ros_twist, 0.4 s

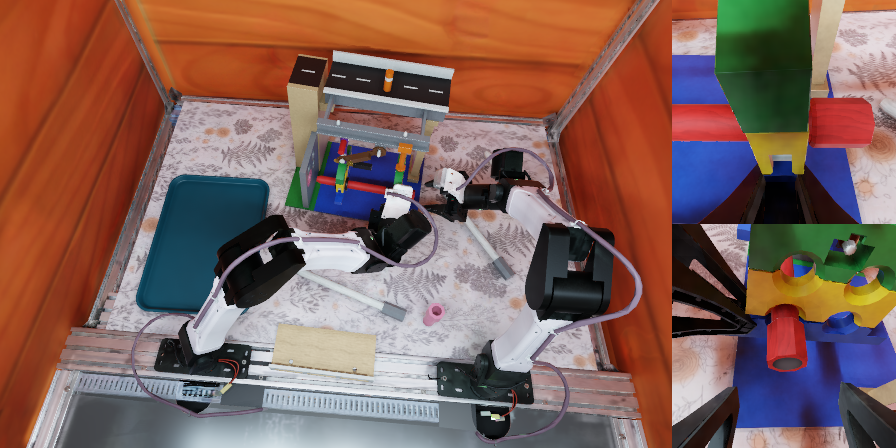R 393 -171 119, 26 82 -51, 96 -15 25, 56. L 374 -94 96, 89 -13 -44, -13 -99 2, 18. Camera -135 19 940, 47 2 -88, 8 -100 2

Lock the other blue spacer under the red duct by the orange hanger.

right_twist: {linear: {x: 0.000, y: 0.000, z: 0.000}, angular: {x: 0.00, y: 0.00, z: 0.00}}
right_gripper: {position: 0.056}
left_twist: {linear: {x: 0.002, y: 0.004, z: -0.002}, angular: {x: 0.00, y: 0.00, z: 0.00}}
left_gripper: {position: 0.000}
